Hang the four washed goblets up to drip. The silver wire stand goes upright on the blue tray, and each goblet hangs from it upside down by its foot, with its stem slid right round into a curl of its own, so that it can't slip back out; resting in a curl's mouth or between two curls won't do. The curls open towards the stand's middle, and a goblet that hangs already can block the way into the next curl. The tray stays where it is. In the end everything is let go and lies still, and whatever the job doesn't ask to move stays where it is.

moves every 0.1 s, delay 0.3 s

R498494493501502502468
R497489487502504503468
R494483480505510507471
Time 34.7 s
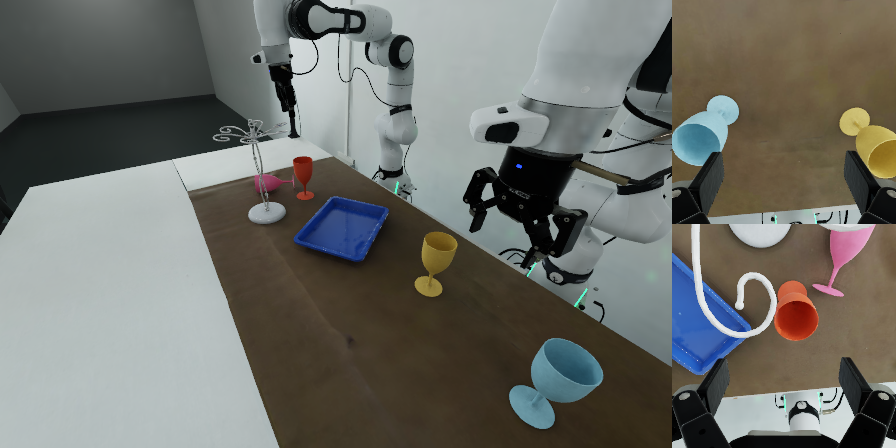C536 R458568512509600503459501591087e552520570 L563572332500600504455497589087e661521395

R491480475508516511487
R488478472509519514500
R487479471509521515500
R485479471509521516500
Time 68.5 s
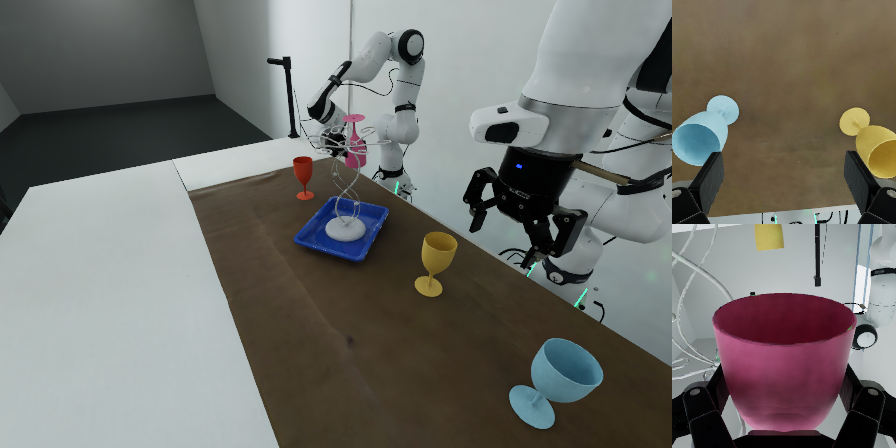C536 R520592491546493412588491547079e568517588 L563572332500600504455497589087e661521395

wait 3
R498500490
R495501480
R493502469
R493504461
R496505459
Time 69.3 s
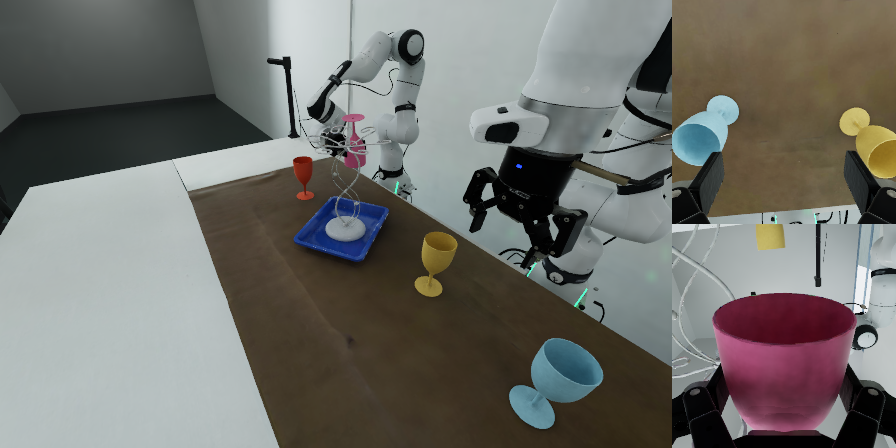C536 R520592490546493412588491547079e567517587 L563572332500600504455497589087e661521395

R499505460
R503505463
R506504467
R510502472
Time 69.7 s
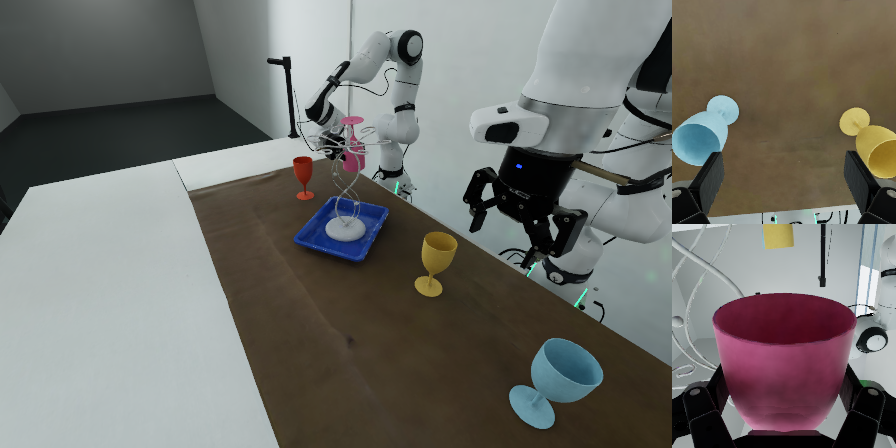C536 R518592481546493412588491547079e565517583 L563572332500600504455497589087e661521395

R512501475
R516500482
R518500487
R520499493
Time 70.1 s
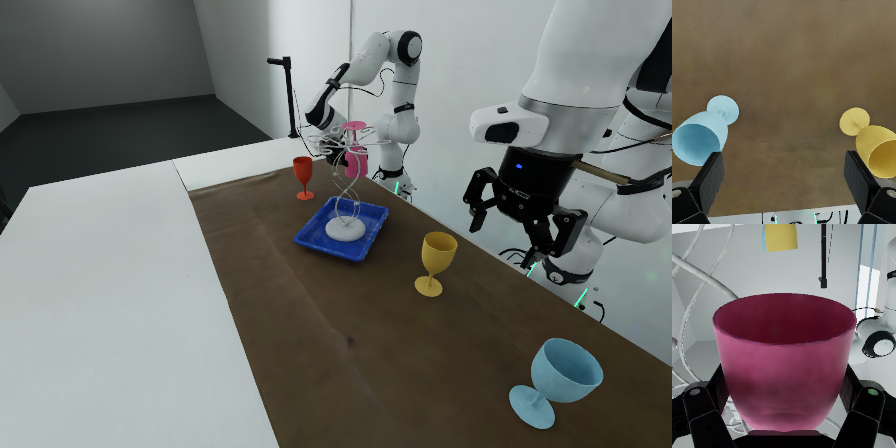C536 R521593472547493412587490547079e562517579 L563572332500600504455497589087e661521395

R522498499
R523497504498502502490
R523495508498502502490
R523492512498503502490
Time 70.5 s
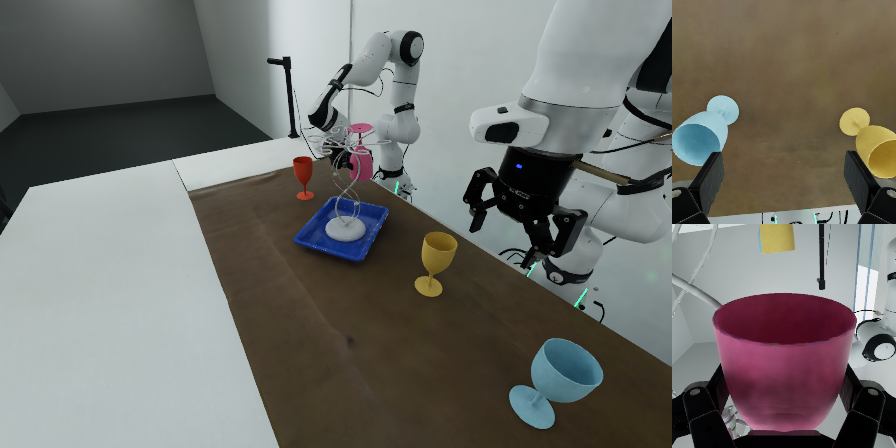C536 R525594467548493413587489548079e563517579 L563572332500600504455497589087e661521395

R522490514498503502490
R520490516498503502490
R519490516499502502490
R515492514499502502490
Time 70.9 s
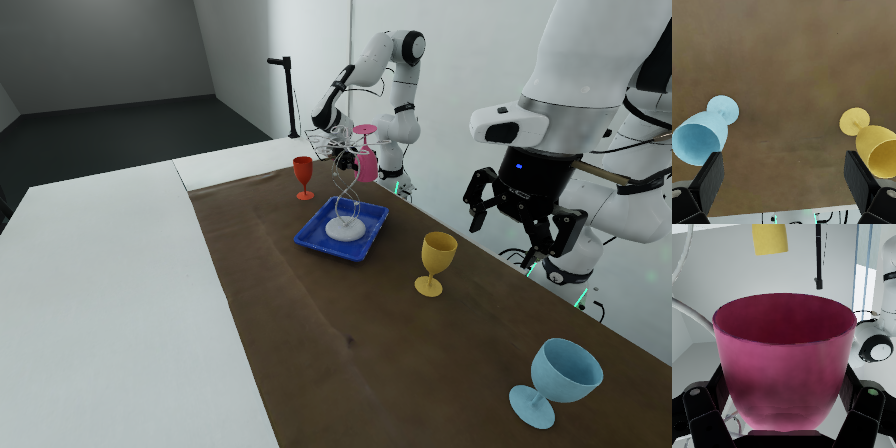C536 R529594468548493413587489549079e564517580 L563572332500600504455497589087e661521395

R512493514499502502490
R510493515
R509494515
R506494517
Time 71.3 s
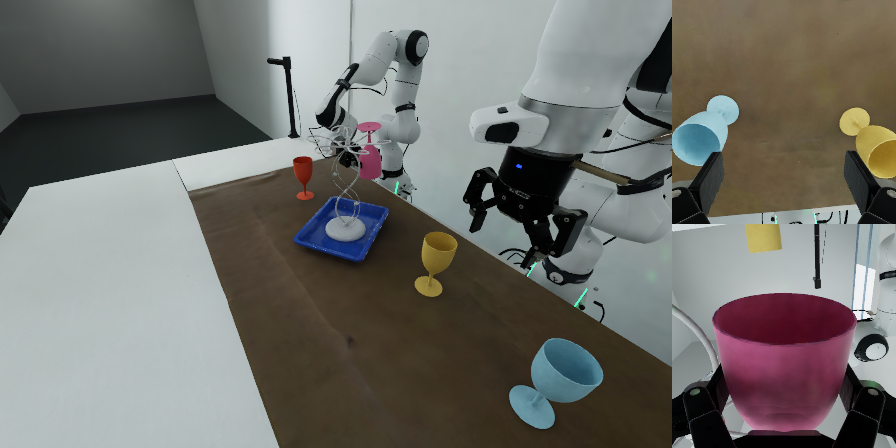C536 R532593470548492412587490548079e568517583 L563572332500600504455497589087e661521395

R505495519
R505495518
R506495516
R508495514
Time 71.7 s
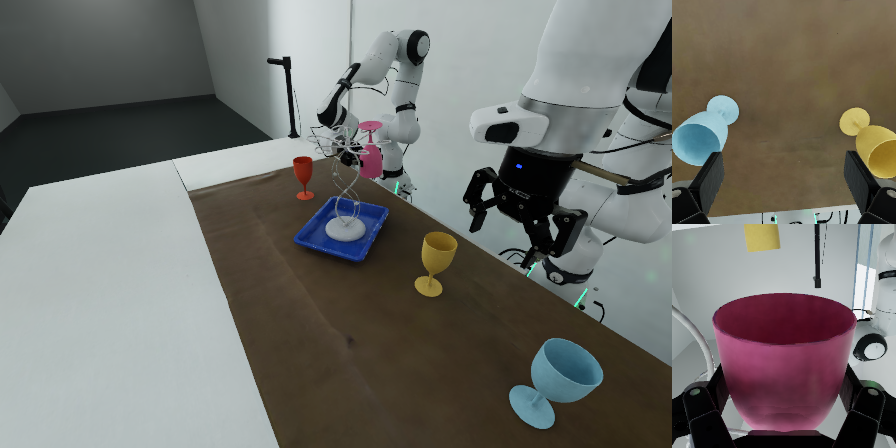C536 R533593472547492412587490548079e569517584 L563572332500600504455497589087e661521395

R509495513
R509495513
R509495513
R508494511
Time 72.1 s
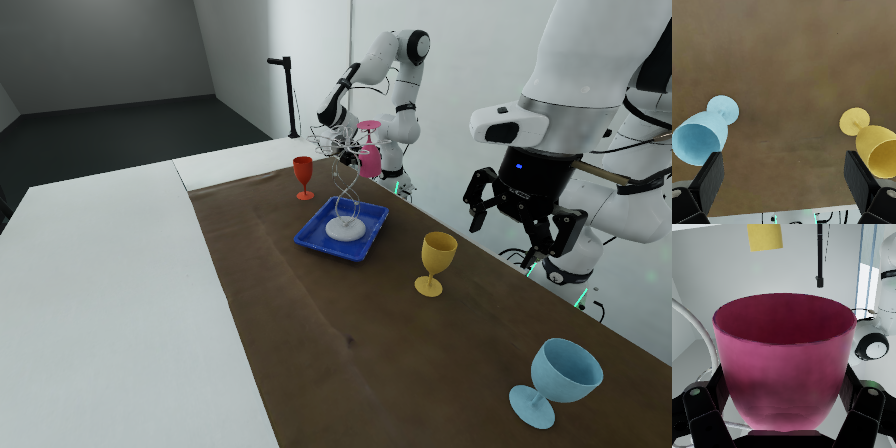C536 R532593473546492412588490547079e570517586 L563572332500600504455497589087e661521395

R506493508
R504494504
R502497500
R500500498
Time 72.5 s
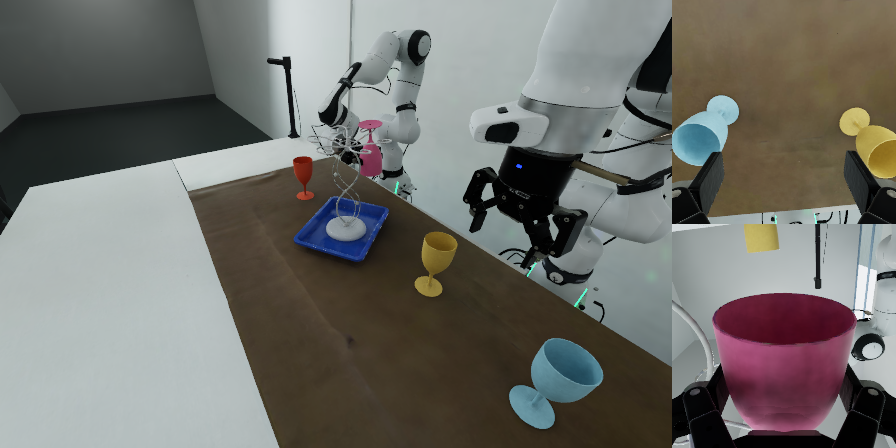C536 R533592476546492412588491547079e572517588 L563572332500600504455497589087e661521395

R498502497
R498503496
R498503496
R498503496
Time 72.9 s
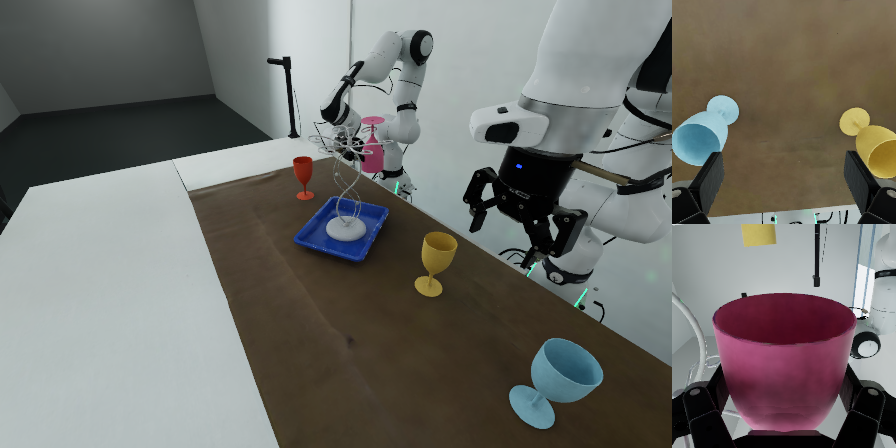C536 R534591477546492412588492547079e574517590 L563572332500600504455497589087e661521395

R498502497
R497502497
R497501497
R497501497
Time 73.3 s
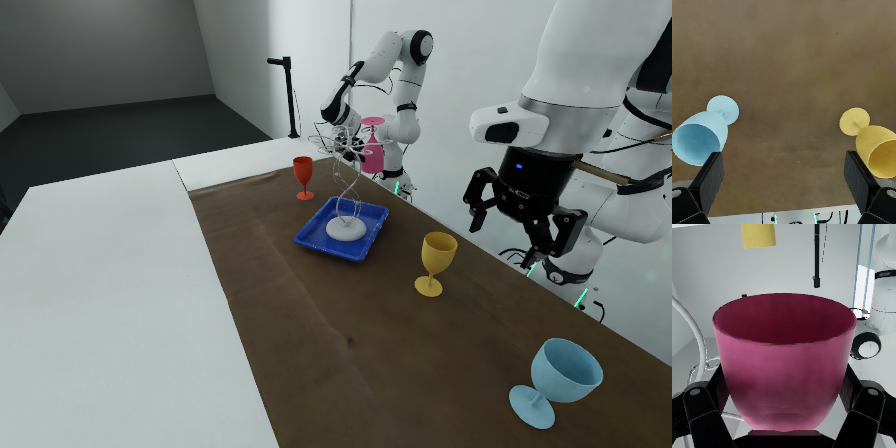C536 R535591477546492412588491547079e574517590 L563572332500600504455497589087e661521395

R496502500
R495503504
R494503507500500501490
R494502509
R493501510
R493500510
R491500508
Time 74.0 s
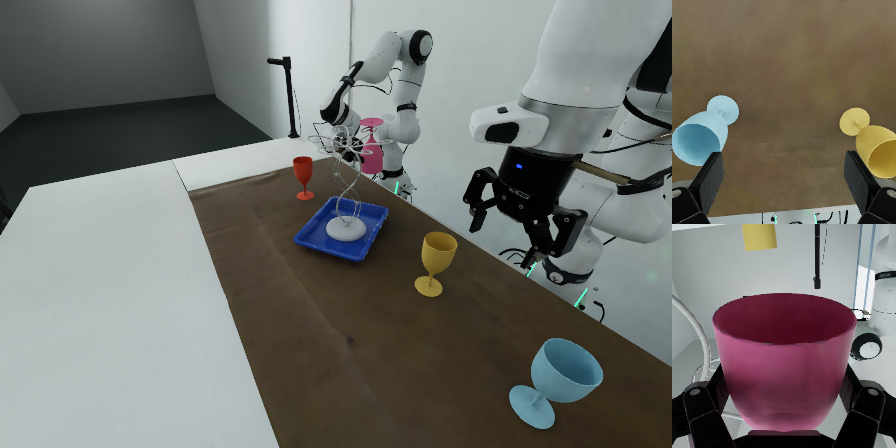C536 R534592477546493412588491547079e574517590 L563572332500600504455497589087e661521395

R490500506
R490500502
R490500500
R491501498497499500490
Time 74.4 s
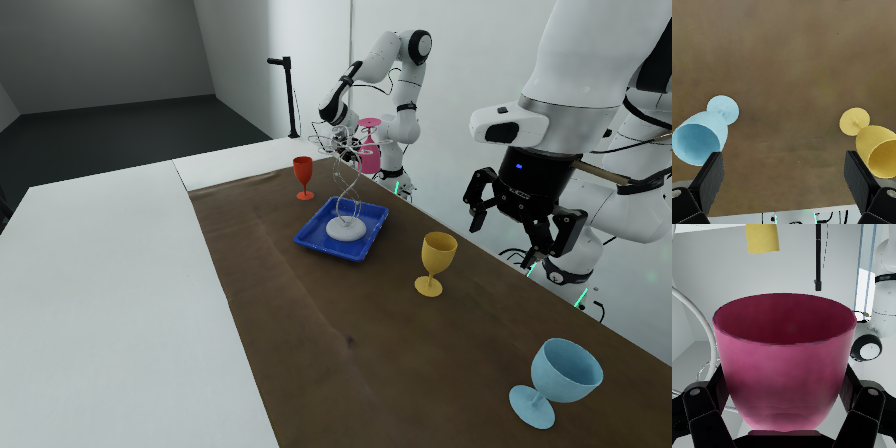C536 R532593479546494411588491546079e573517590 L563572332500600504455497589087e661521395

R492502497496499500490
R494503496495499500490
R494504494494499500490
R495502496495500500490
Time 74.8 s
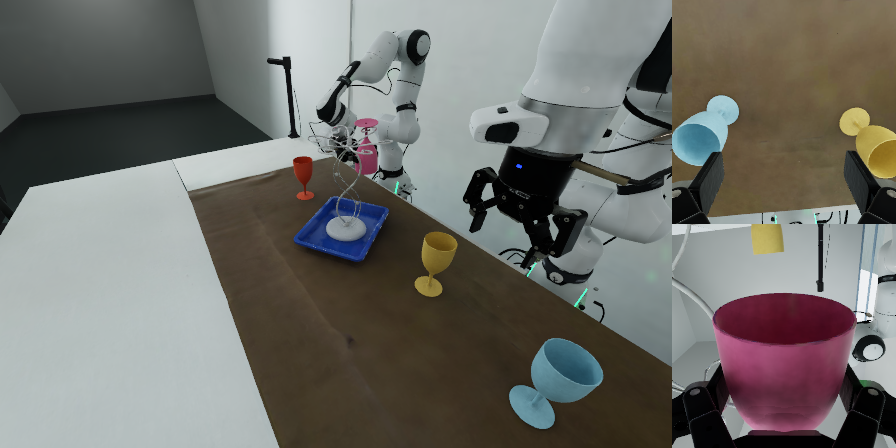C536 R529593478546495411588491546079e571517588 L563572332500600504455497589087e661521395

R496502494494500500490
R496501493494501501490
R498502494494501501490
R498503495494501501490
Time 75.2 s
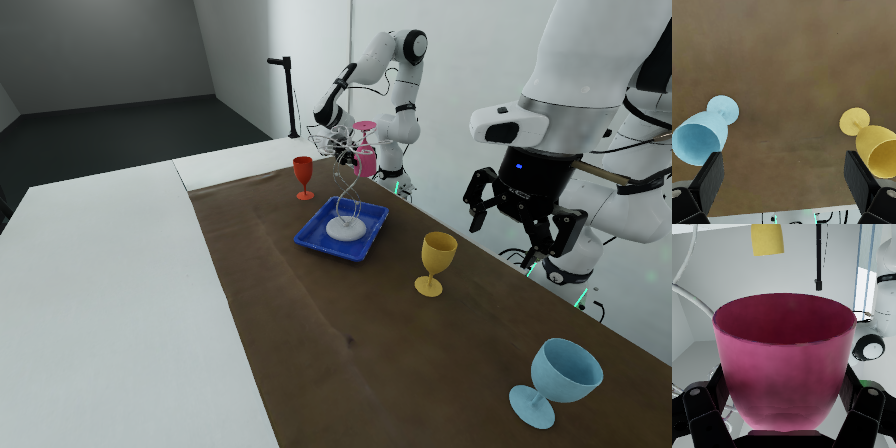C536 R528595477547493412588490547079e567517585 L563572332500600504455497589087e661521395

R499501496494501500490
R499500496495501500490
R498500496495502500490
R498500497496502501490
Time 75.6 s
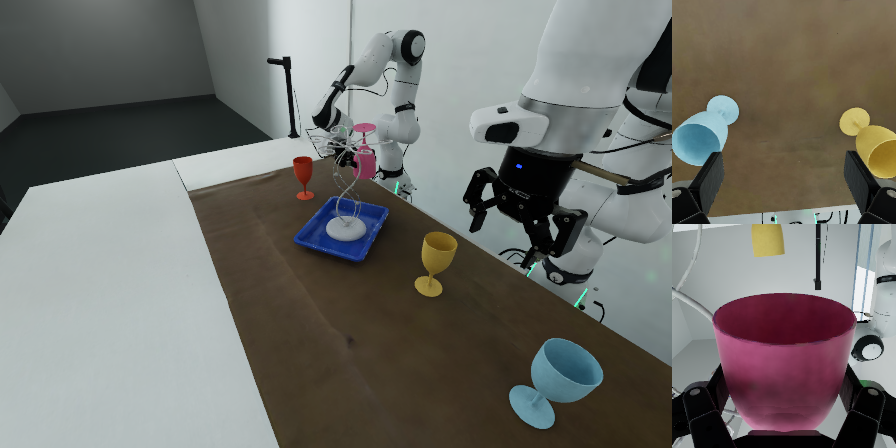C536 R528596476547492412587491548079e565517583 L563572332500600504455497589087e661521395

R498500497496502501490
R498500497496502501490
R499500497497501500490
hold
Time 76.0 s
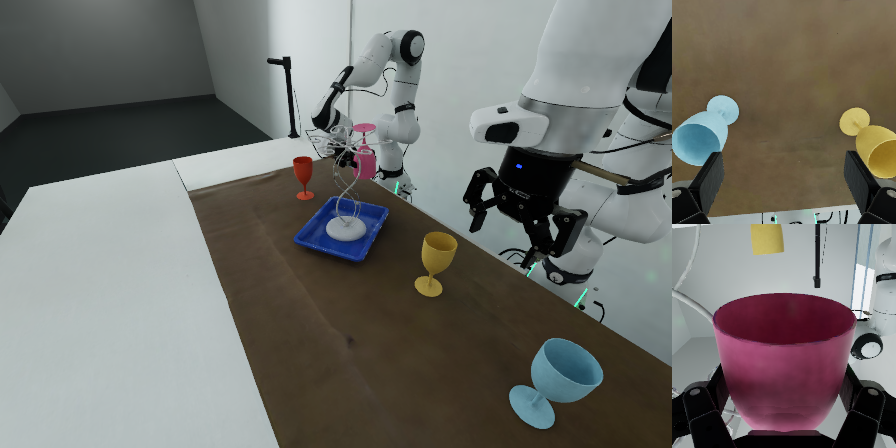C536 R528596476547491412587492548079e564517582 L563572332500600504455497589087e661521395

hold
hold
hold
hold
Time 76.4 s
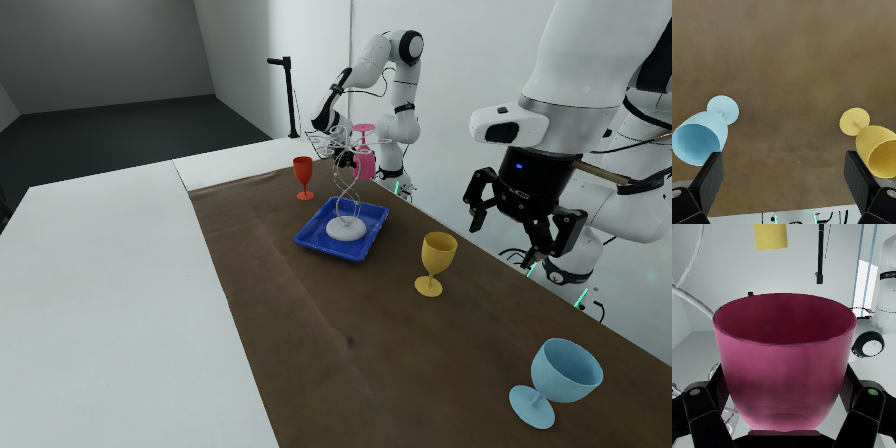C536 R527596476546488412588493547079e563517581 L563572332500600504455497589087e661521395

hold
R499500501500500500514
R499500501501500500508
R499500501501500500508
R498500502
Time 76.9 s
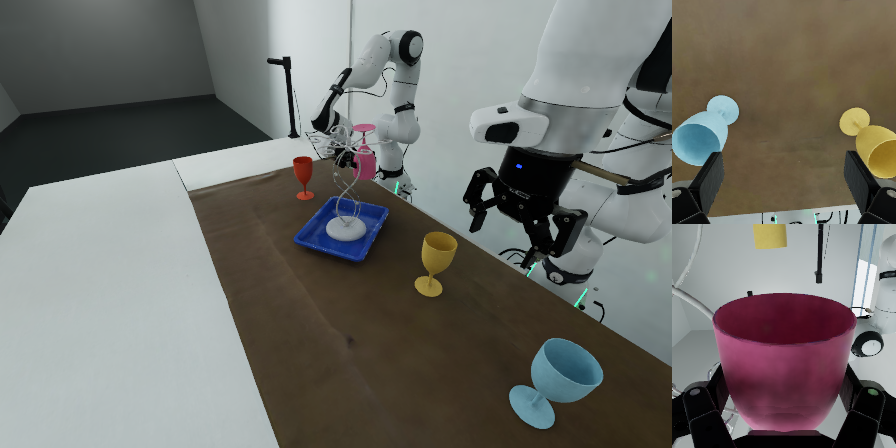C536 R528596475547488412588493547079e563517581 L563572332500600504455497589087e661521395

R494501510
R490502518
R487504528
R485504536
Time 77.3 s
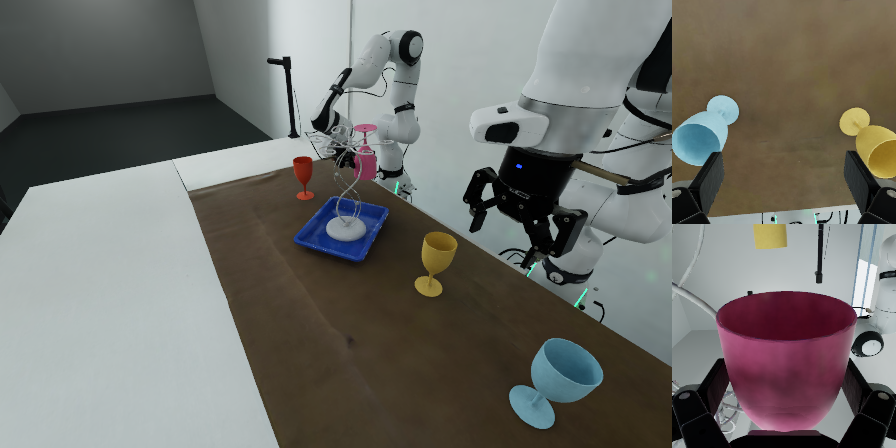C536 R527596475546488412588493547087e563517581 L563572332500600504455497589087e661521395

R482503542
R481503546
R482503543
R482505543500501500500
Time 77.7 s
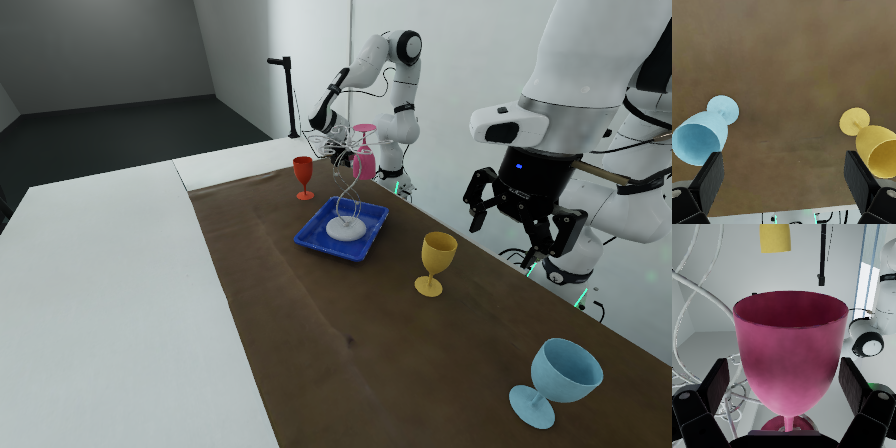C536 R522598483545490411589493546087e562517582 L563572332500600504455497589087e661521395

R482507543501504501500
R482508545502506502500
R489504535502504502500
R490504536502505502500
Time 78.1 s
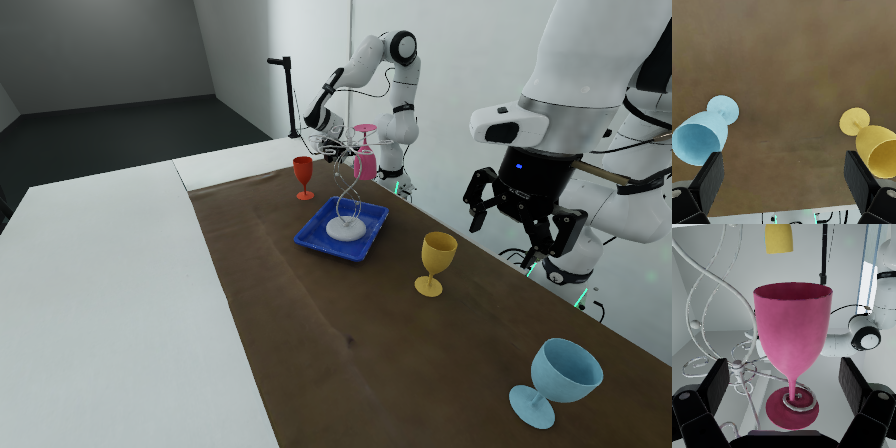C536 R515600495543491410590492543087e560518583 L563572332500600504455497589087e661521395

R490505537503506502500
R487506542503508502500
R492504534503507502500
R490506534503508503500
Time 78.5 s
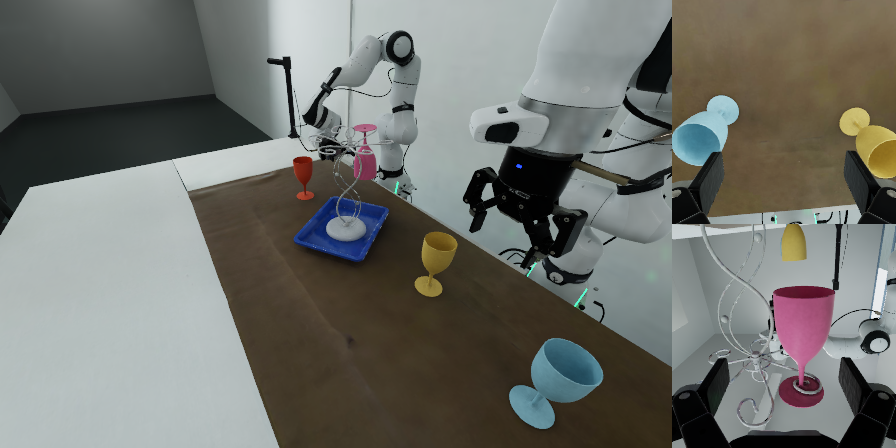C536 R508602505536494407593492537087e560518585 L563572332500600504455497589087e661521395

R490508534504508503500
R488510538505509504500
R493506531504507503500
R490506532504507503500
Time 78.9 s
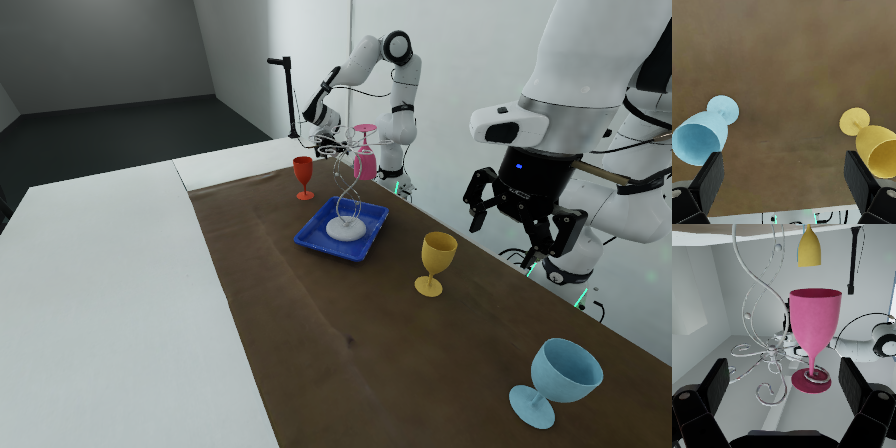C536 R502605514529497404595491529087e560518587 L563572332500600504455497589087e661521395

R488508532505508504500
R484511536506509504500
R489507529504507503500
R486508530504507503500
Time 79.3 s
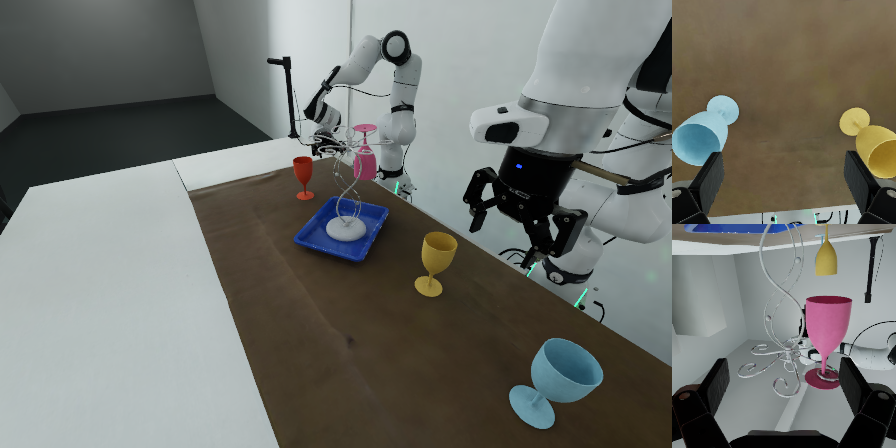C536 R495608524519502402598492518087e560518588 L563572332500600504455497589087e661521395

R483511530505508503500
R478515534507509504500
R484513527505506503500
R482516525505507503500
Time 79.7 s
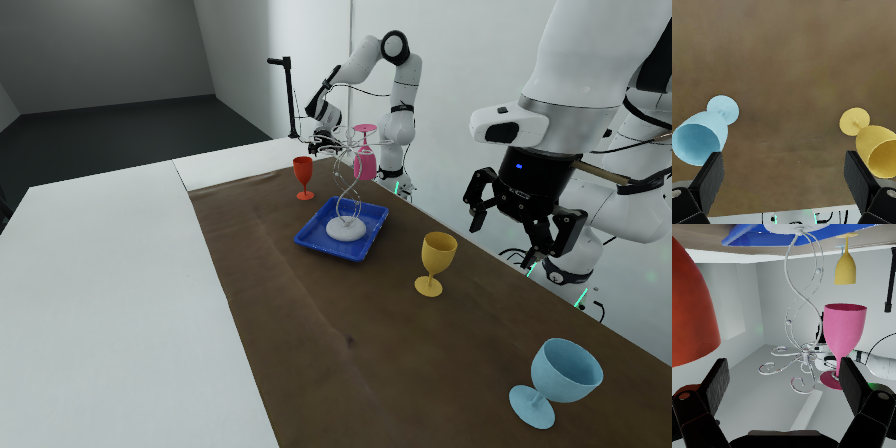C536 R489611532508507401599493508087e561518590 L563572332500600504455497589087e661521395

R478520524506508503500
R472525526507511503500
R478518520505509502500
R478519508504508502500
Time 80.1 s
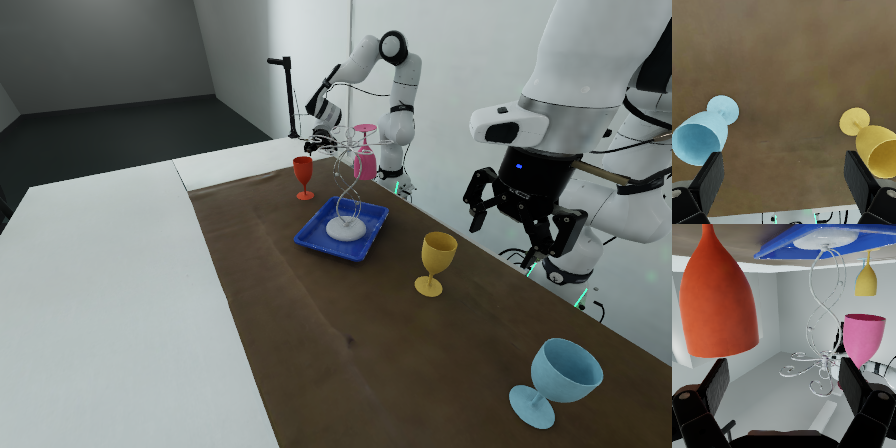C536 R482615540499513401600496498087e560518590 L563572332500600504455497589087e661521395

R479519498503507502500
R479520492503506502500
R482520489503505502500
R486516490502503501500
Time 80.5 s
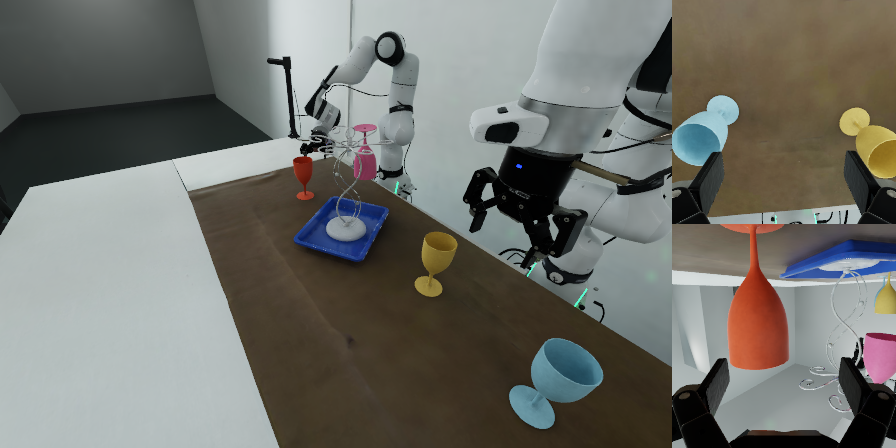C536 R475621544489518402599498489087e556519589 L563572332500600504455497589087e661521395

R491513489
R494509489
R496507489
R497506488
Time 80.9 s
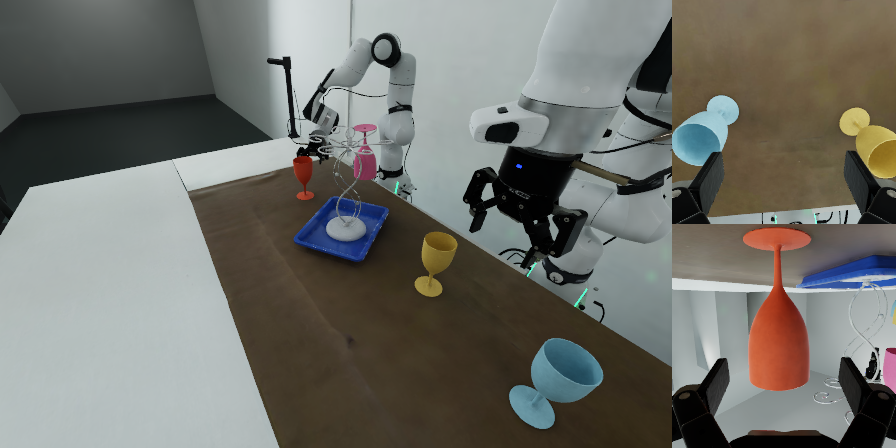C536 R470626542485520403599499485087e552519587 L563572332500600504455497589087e661521395

R497505489
R497505489
R497505490
R498504492
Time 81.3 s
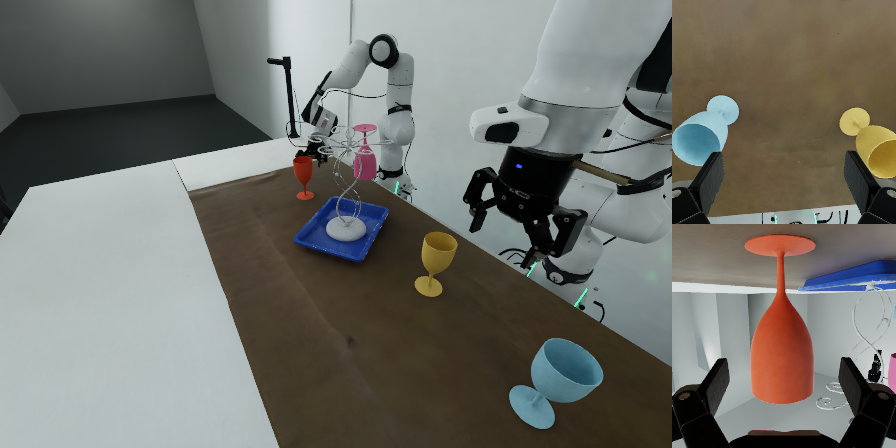C536 R470628539485520403599498484087e549520586 L563572332500600504455497589087e661521395

R498502494
R498501496
R498500497
R499500498
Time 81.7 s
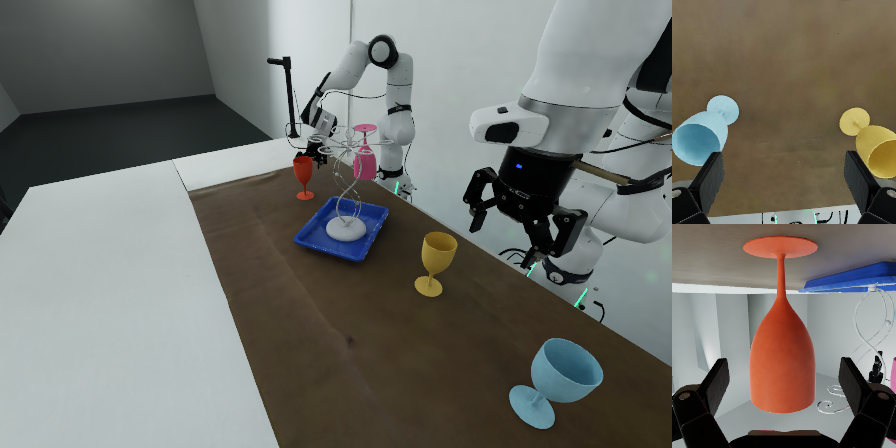C536 R469629537485520403599498485087e548520585 L563572332500600504455497589087e661521395

R499501498
R500501498
hold
hold
hold
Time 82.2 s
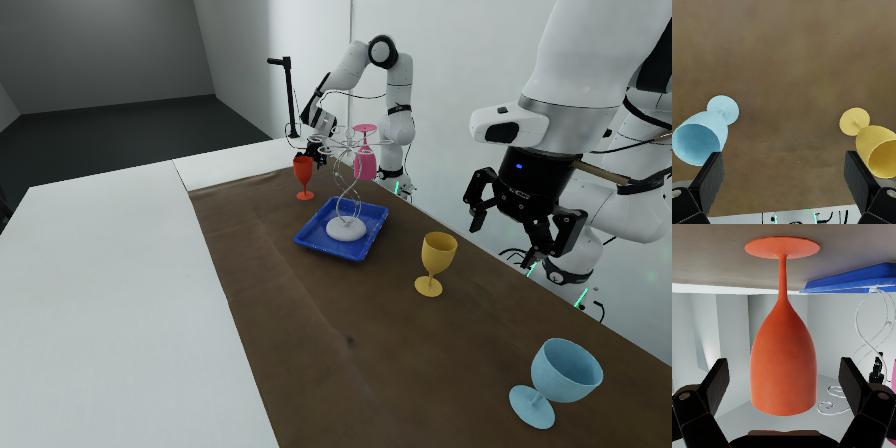C536 R469629537485520403599499484087e548520585 L563572332500600504455497589087e661521395

hold
hold
hold
hold
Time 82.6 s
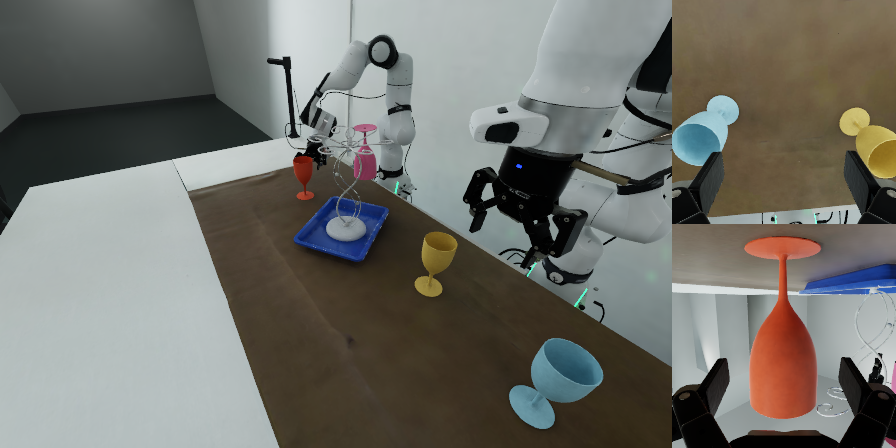C536 R469629536485520403599500485087e548520585 L563572332500600504455497589087e661521395

hold
hold
R500502490
R498504481
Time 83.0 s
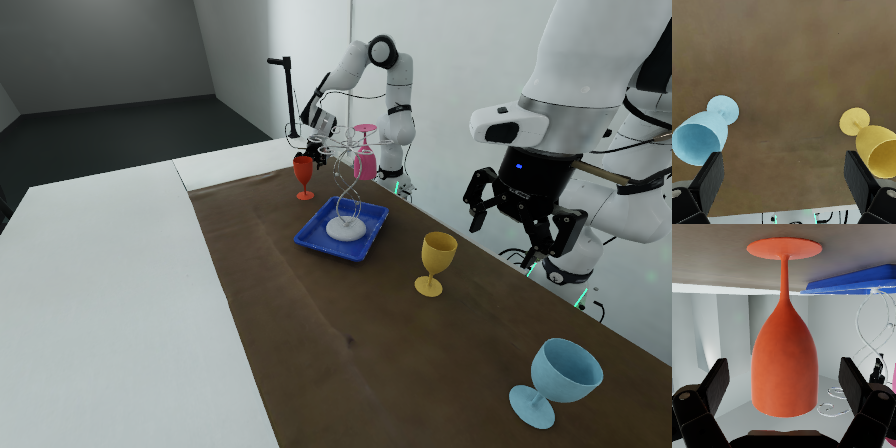C536 R468629537485520403599500484087e548520585 L563572332500600504455497589087e661521395

R496506470
R496509462
R496511459
R496511460
R496508472
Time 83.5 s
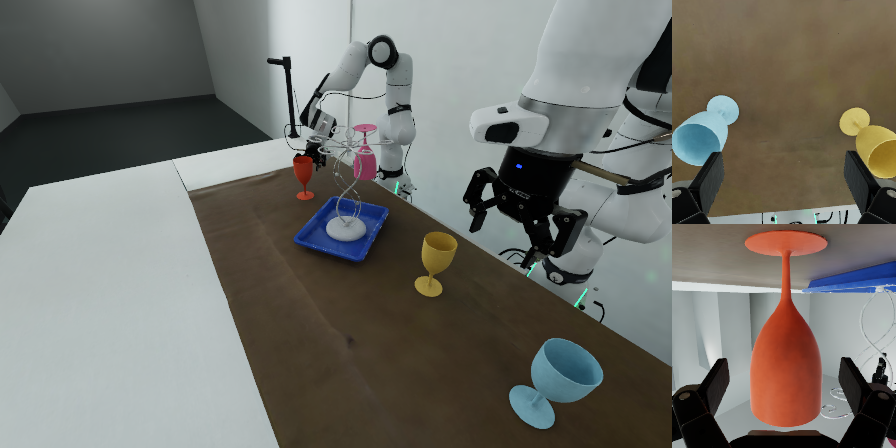C536 R467629532484519403599500483087e547520584 L563572332500600504455497589087e661521395

R495503478500500501500
R493497482499500501500
R493487487496500502500
R494479491494499502500
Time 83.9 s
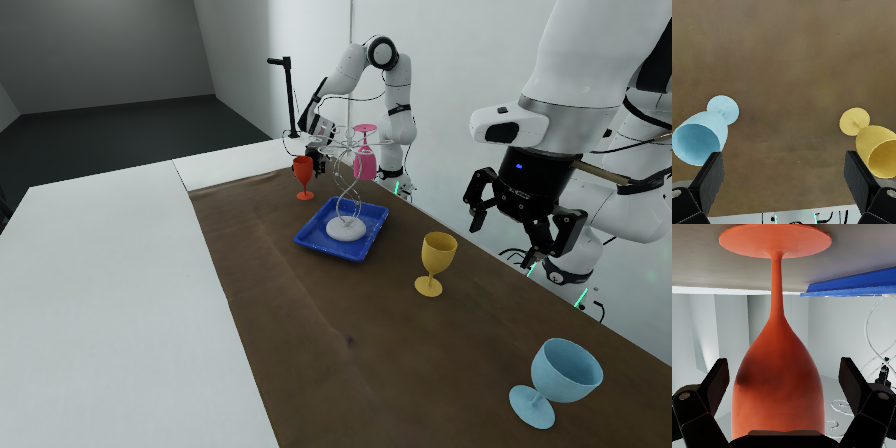C536 R468633520484519403599499484087e545521580 L563572332500600504455497589087e661521395

R495474494492499502500
R495471496491499502500
R496476498493500501500
R496482500495500501500
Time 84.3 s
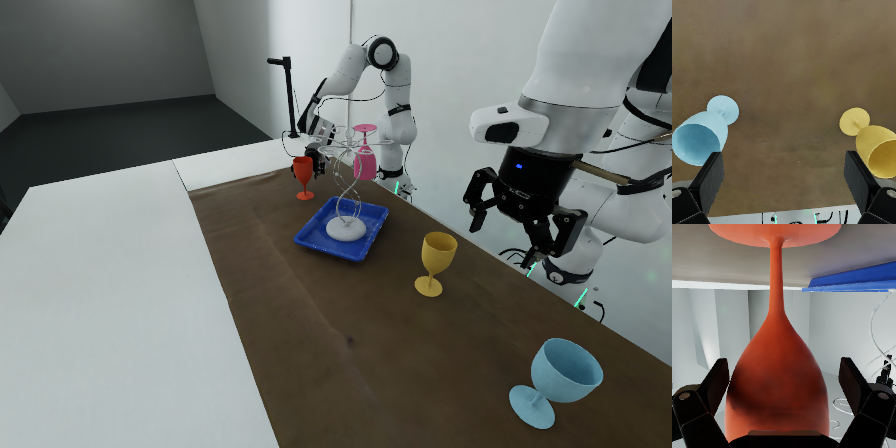C536 R467630517484516403599500483087e544521579 L563572332500600504455497589087e661521395

R497486501497500501500
R497487502
R497488502
R497488502
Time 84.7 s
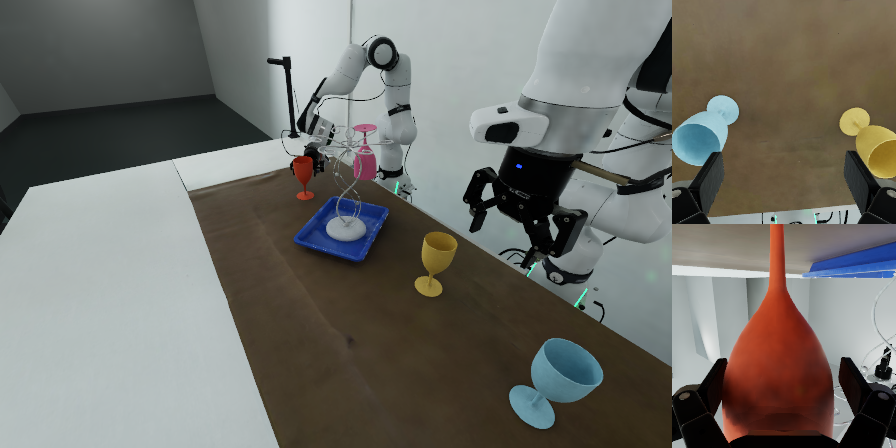C536 R466627516484511402599500484087e544521579 L563572332500600504455497589087e661521395

R498490501
R500492500
R502495499
R503496498
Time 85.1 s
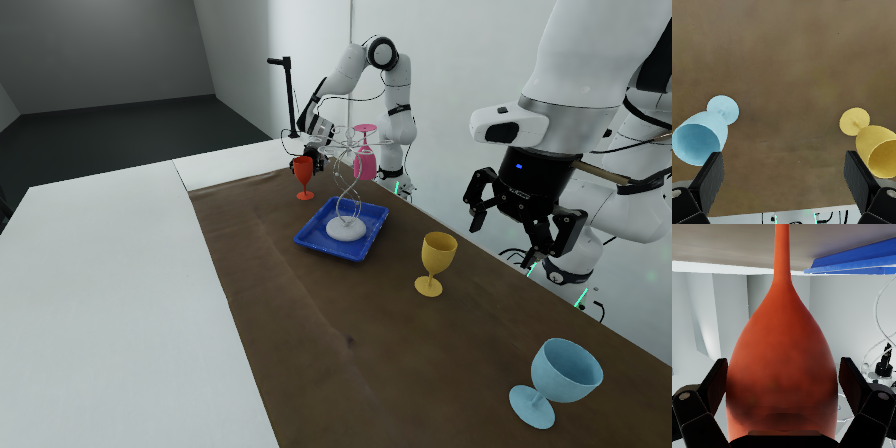C536 R465625517483509402599500483087e545521579 L563572332500600504455497589087e661521395

R503498499
R503500500
R502501501
R502502501
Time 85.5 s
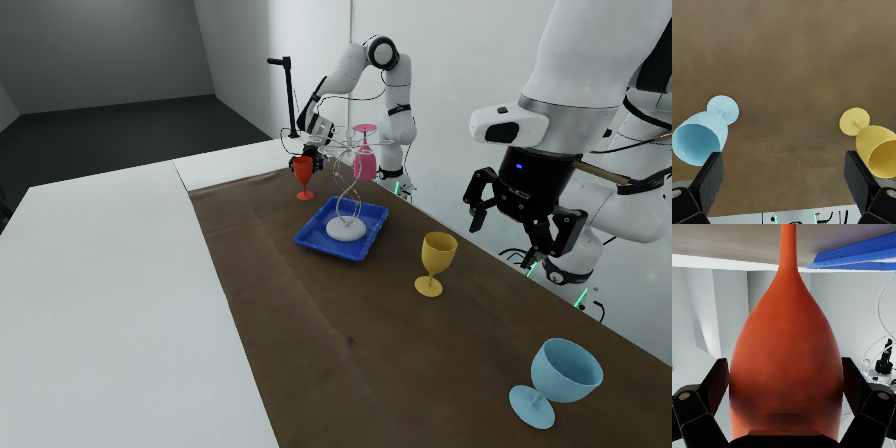C536 R465624516484508402599501484087e545521580 L563572332500600504455497589087e661521395

R503502501
R503502501
R503502501
R502502501
